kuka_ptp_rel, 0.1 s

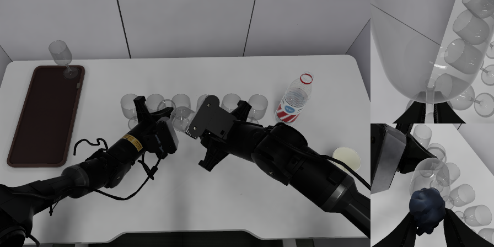R joints 44 82 -70 -7 42 -12, 291 -40 286, 53 41 -74, 79 -56 26, 25. L joints -35 97 -43 0 -31 58, 383 44 192, 78 -54 -32, -53 -29 -80, 7. Camera -4 1 866, 47 0 -88, 0 -100 0

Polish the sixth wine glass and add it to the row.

R: PTP_REL {A1 -0.01, A2 0.51, A3 1.54, A4 -0.31, A5 -2.06, A6 0.39}
R: GRIP(0.0)
L: GRIP(0.0)
